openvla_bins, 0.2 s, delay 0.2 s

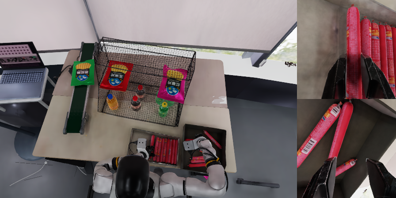R 281 230 1034, 9 2 100, -24 -97 5, 36. L 17 284 1072, 44 -21 87, 88 -8 -47, 15. Camera 1113, 1 -44 -90

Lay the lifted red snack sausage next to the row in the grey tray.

136 129 131 120 129 139 113 128 128 128 128 129 128 26
